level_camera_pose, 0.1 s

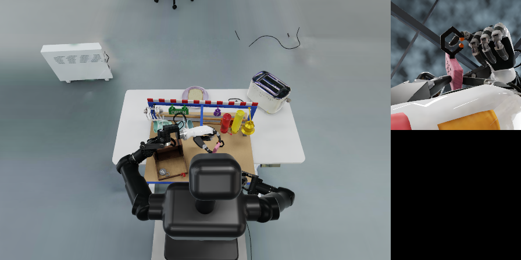R 96 979 445, -4 -99 16, -79 13 59, 11, tips -43 125 186, -51 167 198, -51 123 149, -71 125 142, -93 128 136. L 93 928 457, 66 31 -69, 72 3 70, 63, tips -1 123 174, 1 206 183, 17 140 131, 32 150 122, 53 158 115. Camera 1299, 0 86 51, 100 0 0
R524745361496401516421513559011t500500500i500500500m500500500r500500500l500500500 L523732364566531431572503570063t500500500i500500500m500500500r500500500l500500500

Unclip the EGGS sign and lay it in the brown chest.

R524745361496401516421513559000t500499500 L525733363566531431571503570067t500501500i500499500
